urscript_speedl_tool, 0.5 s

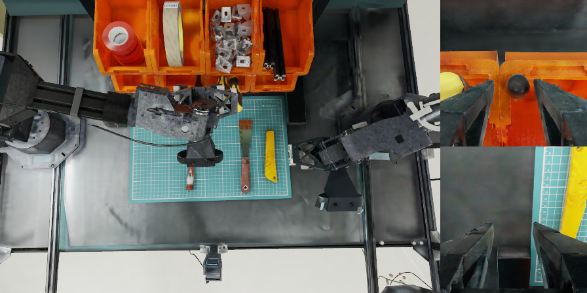R 241 673 91, 1 100 3, -100 1 -2, 34. L -29 610 231, -2 82 57, -100 0 -4, 33. Camera 798, 3 99 17, 100 -3 0

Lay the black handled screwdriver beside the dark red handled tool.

speedl(in_tool([0.000, 0.000, 0.000, 0.00, 0.00, 0.00]), a=5) # right
rq_move(113) # right
speedl(in_tool([0.001, 0.001, 0.000, 0.00, 0.00, 0.00]), a=5) # left
rq_move(114) # left
